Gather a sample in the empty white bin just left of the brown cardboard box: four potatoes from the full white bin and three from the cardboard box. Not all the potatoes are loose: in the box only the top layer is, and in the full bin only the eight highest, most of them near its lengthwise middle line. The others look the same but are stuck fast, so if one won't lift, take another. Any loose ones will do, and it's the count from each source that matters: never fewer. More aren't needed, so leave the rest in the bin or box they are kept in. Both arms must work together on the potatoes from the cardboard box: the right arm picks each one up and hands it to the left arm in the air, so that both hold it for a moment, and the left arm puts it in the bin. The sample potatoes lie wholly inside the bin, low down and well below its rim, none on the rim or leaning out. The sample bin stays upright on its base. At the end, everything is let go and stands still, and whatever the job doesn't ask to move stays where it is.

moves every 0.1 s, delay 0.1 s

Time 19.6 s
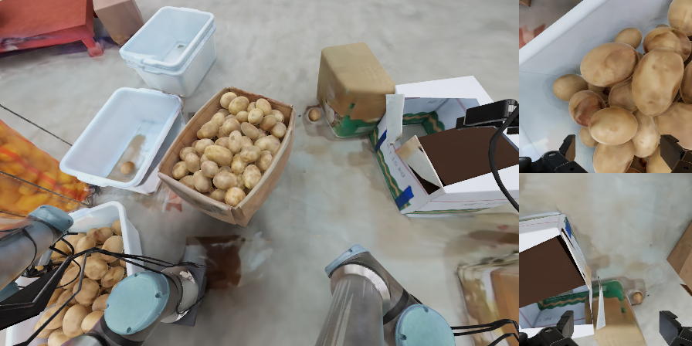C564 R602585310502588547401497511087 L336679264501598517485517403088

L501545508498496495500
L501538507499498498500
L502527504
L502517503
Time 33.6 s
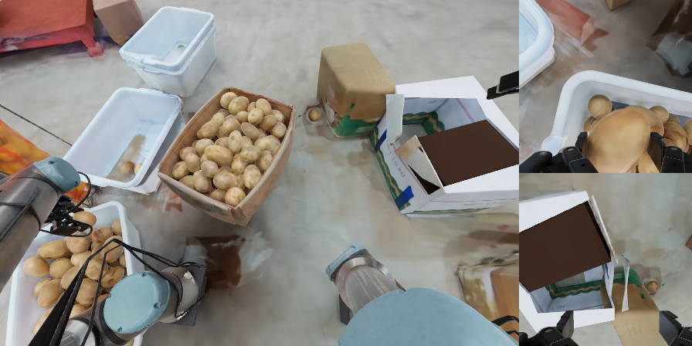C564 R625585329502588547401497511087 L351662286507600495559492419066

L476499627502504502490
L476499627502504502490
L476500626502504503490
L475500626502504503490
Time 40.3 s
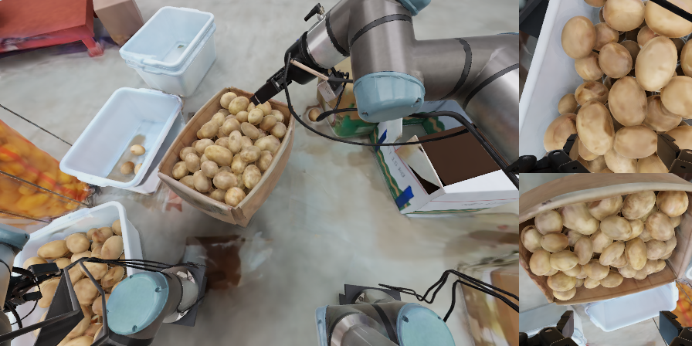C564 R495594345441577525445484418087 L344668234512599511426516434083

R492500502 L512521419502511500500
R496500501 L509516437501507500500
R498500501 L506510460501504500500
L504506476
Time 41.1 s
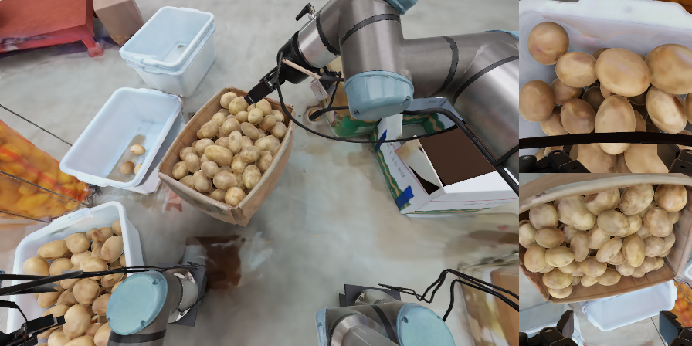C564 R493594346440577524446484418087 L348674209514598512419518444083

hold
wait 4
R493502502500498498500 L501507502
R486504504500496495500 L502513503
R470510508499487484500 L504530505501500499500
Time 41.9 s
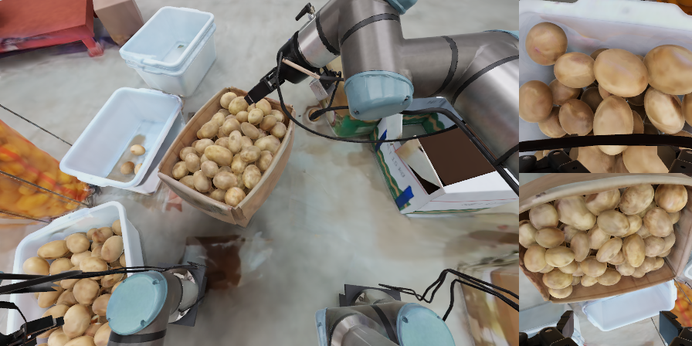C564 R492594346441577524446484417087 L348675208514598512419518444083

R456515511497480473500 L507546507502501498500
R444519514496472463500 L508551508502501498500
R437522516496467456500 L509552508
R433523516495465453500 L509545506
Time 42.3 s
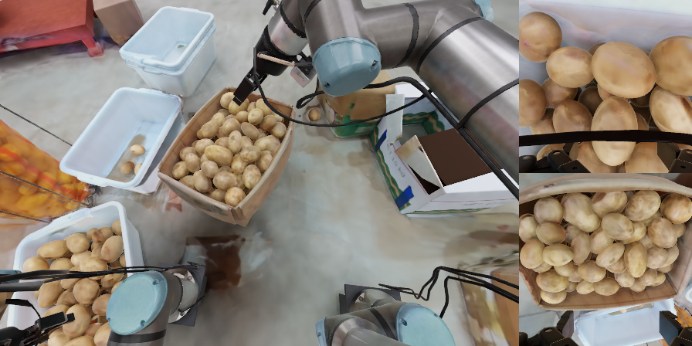C564 R483597349454587515456491411087 L348684210515598512419519444083

R432523516495464451500 L508537505
R441520513496470460500 L506526504
R450517510497477470500 L504516502
R466512506498485481500 L503509502
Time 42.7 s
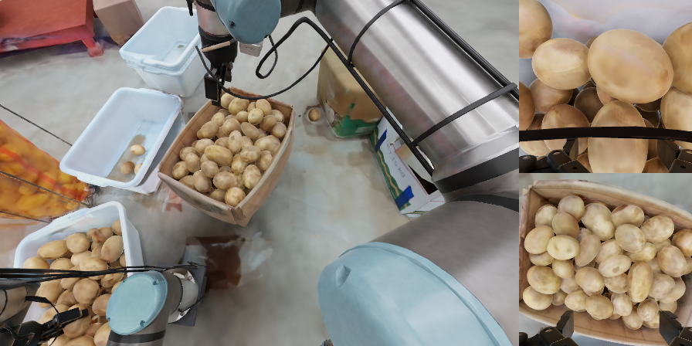C564 R468602353487599502481500402087 L350693211516598513419520445083

R479508503499491489500 L502505501
R489505502500495495500 L502502501500500499460
R494503501500498497500 L501500500500500499460
R497501500 L501500500500500499460
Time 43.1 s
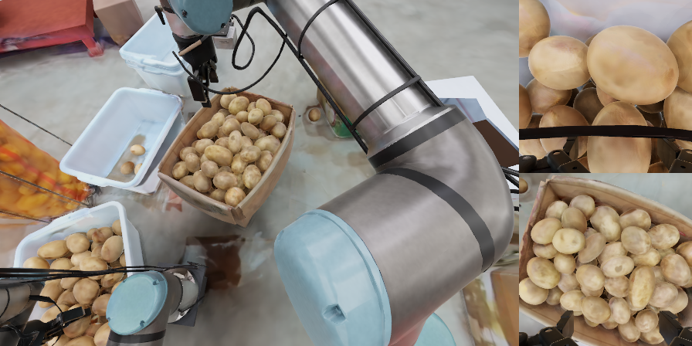C564 R461605355499600500490500400087 L350694211516598513419520445083

hold
L500499500500500500460
L501500500501500500460
L501500500501500500460
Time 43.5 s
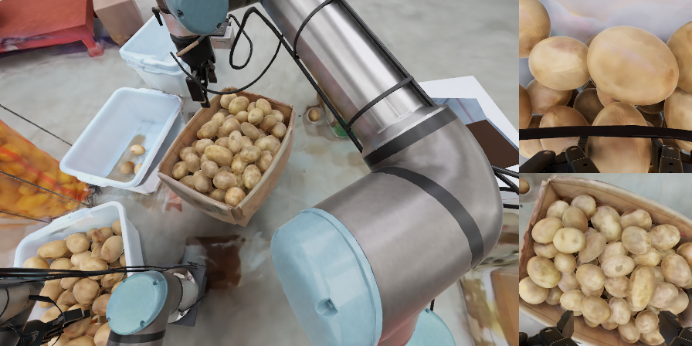C564 R461605355500600501491501400087 L350694211516598513419520445062

L501500500501500500460
hold
hold
hold
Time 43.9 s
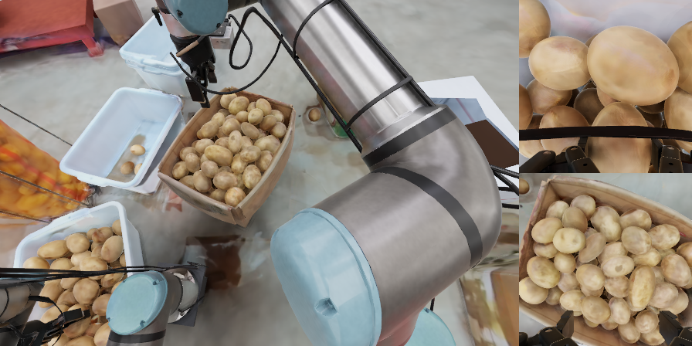C564 R461605355501600500491500400087 L350694211516598513419521445062

hold
R499505502500498501490 L501493500
R497509504500496501490 L501487501
R493517507500490502490 L501473500
R490524510499484503490 L499461500
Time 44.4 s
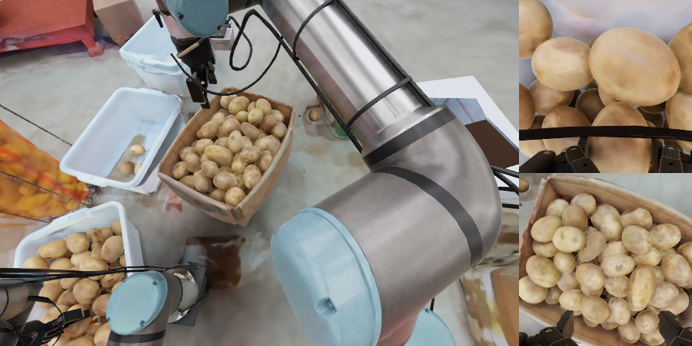C564 R460606355500600500492500400084 L351693211516598513419521445062

R486534514499476504500 L499439503
R483542517498469505500 L499421506
R480548518498463506500 L499417526499502500490
R479551519498459507500 L499418544499503500490
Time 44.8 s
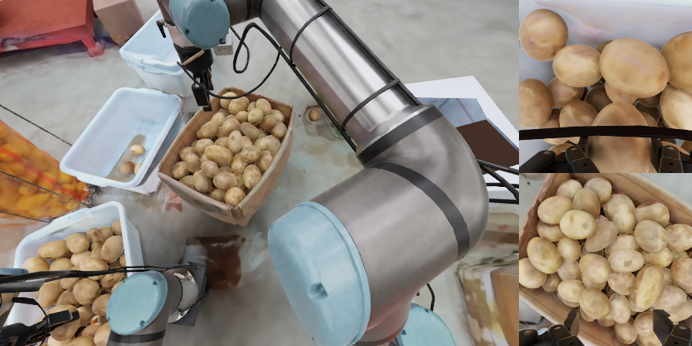C564 R457613358497600499510500400077 L351681212517598513419521445062

R478553520498458508500 L500437571499506500490
R479553520498458508500 L500456591499507500490
R480550519499462507500 L500474606499509500490
R482547518499465506500 L500486615499509500490
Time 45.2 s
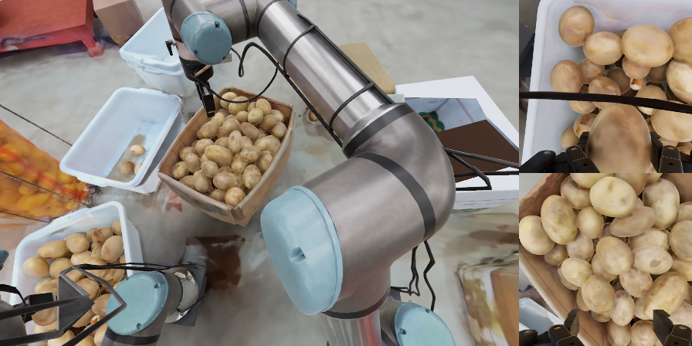C564 R452625362491600496543500410077 L350665227517598512417521448062

R485539515499473505500 L500493620499510500490
R487531513500480504500 L499497623499510500490
R491521509500488502500 L499498624499511500490
R494513506500493501500 L499499625499511500490
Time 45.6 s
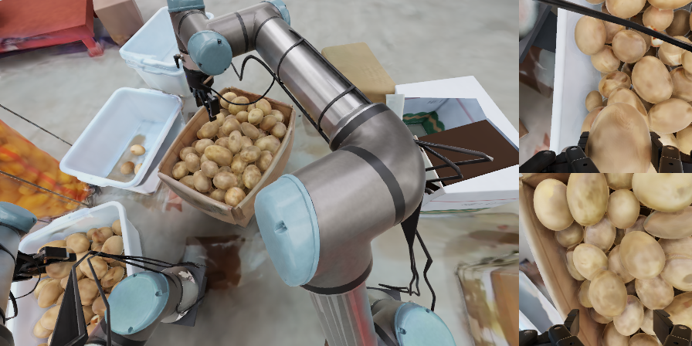C564 R448634366488599492563502422077 L350663255518598509413521455062

R497508504500496500500 L500499625499511500490
R498504502 L500500625499511500490
R499502501 L500500625499511500490
L499500625500511500490
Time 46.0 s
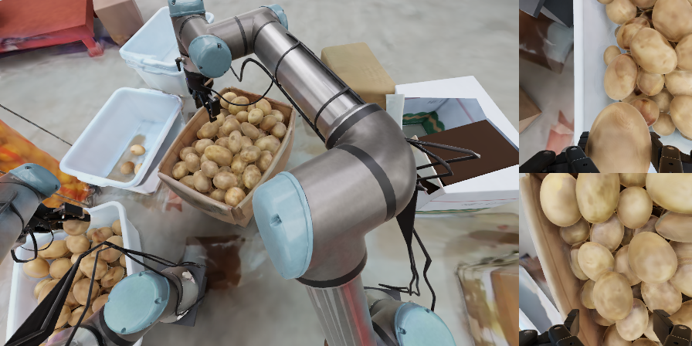C564 R447637367488599492566502425077 L349663284519598507409520463062

L499500625500511500490
L499500625500511500490
L499500625499511500490
L499500625499510500490
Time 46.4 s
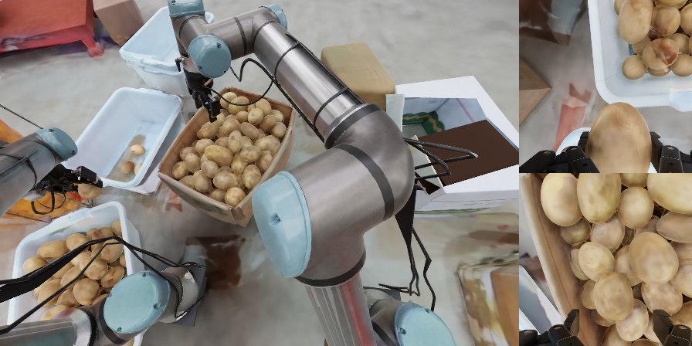C564 R447637367488599492567502426077 L349663314520598504406520471062

L499500624499510500490
L499501624499510500490
L499505624499511500490
L500510623499511500490
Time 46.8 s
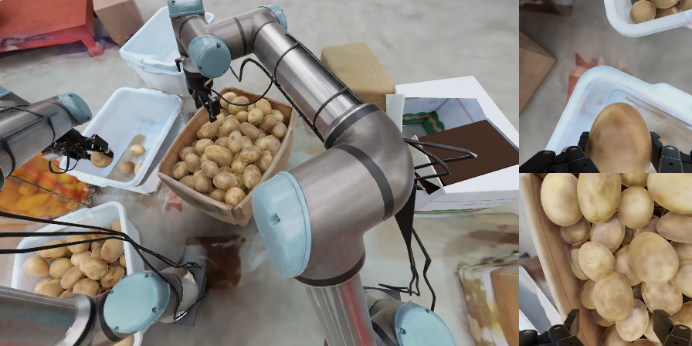C564 R447637367488599492567502426077 L349663344521598502404520479062

L502529615499510500490
L504547606499510500490
L506571583499508500490
L508591562499507500490
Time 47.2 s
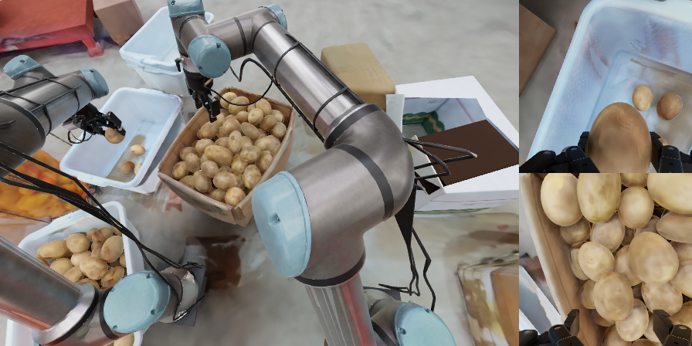C564 R447637367488599492567502426077 L349668372521598499403521487062

L510605539500505500490
L511614522500503501490
L511616511
L512616503
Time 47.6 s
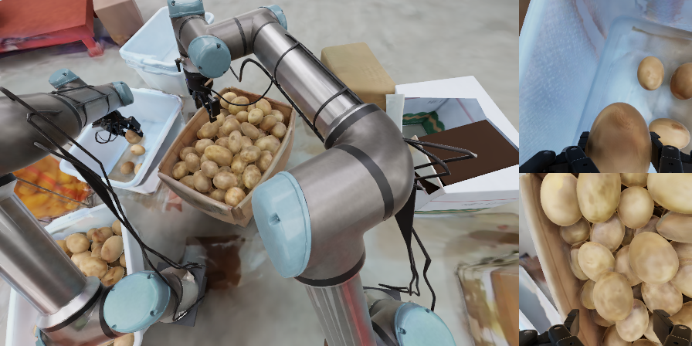C564 R447637367488599492567502426077 L352692384521598498403521492062

L510601500
L509587499
L506566498
L505550498
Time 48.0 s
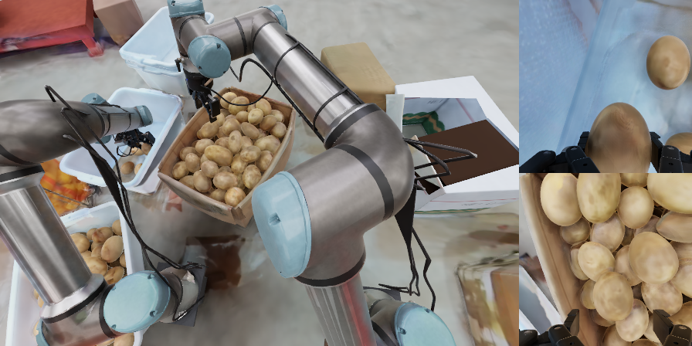C564 R447637367488599492567502426077 L354717384520598497402520492062

L503533499500500500518
L501520499500500500518
L500511500500500500518
L500505500500500500518
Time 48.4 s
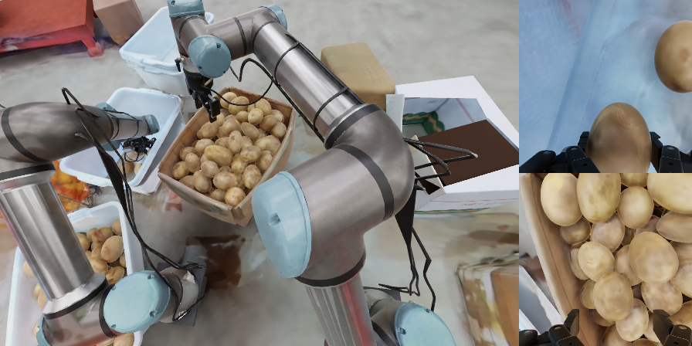C564 R447637367488599492567502426077 L355727384520598497402520492062

L500502501500500500517
hold
hold
hold
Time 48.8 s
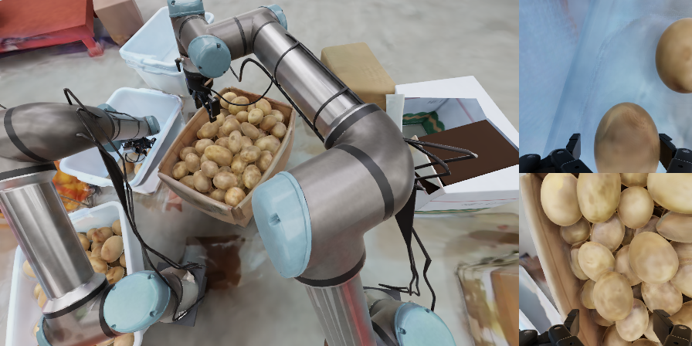C564 R447637367488599492567502426077 L355728384520598497402520492079

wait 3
R499507500499499501500 L499492499
R499514500498498502500 L498486499
R497533499494494505500 L496467500
R495550498491491507500 L494451500
R493557496492492506500 L492428500
